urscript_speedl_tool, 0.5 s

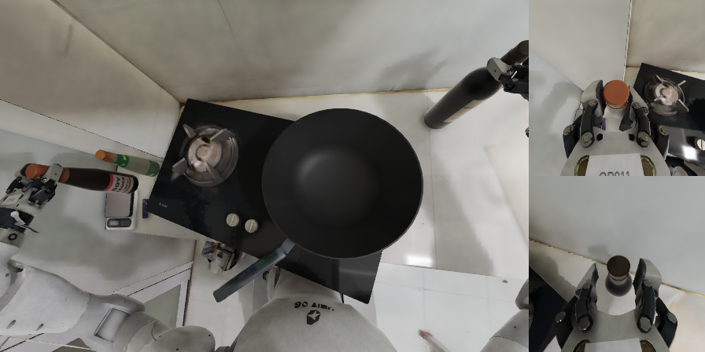R 376 457 296, -25 37 89, 96 0 27, 63. L -589 343 102, -6 40 91, 100 0 6, 38. Camera 733, -23 96 18, 97 23 0

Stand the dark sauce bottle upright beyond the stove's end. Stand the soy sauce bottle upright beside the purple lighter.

speedl(in_tool([0.000, 0.000, 0.000, 0.00, 0.00, 0.00]), a=5) # right
rq_move(128) # right
speedl(in_tool([-0.178, -0.059, 0.082, 0.05, 0.01, -0.02]), a=5) # left
rq_move(255) # left
